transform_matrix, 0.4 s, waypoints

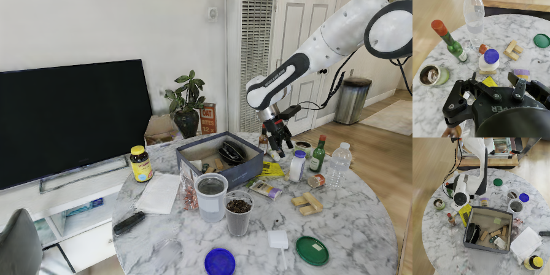R 550 -174 118, -54 -5 -84, -10 100 0, 89. Camera 247 571 577, 66 -60 -45, -69 -72 -5
matrix: -0.839 -0.097 -0.535 0.550 -0.081 0.995 -0.053 -0.174 0.538 -0.001 -0.843 0.118; gripper: 0.089

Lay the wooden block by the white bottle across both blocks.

matrix: -0.842 -0.092 -0.532 0.559 -0.081 0.996 -0.045 -0.173 0.534 0.005 -0.846 0.088; gripper: 0.088
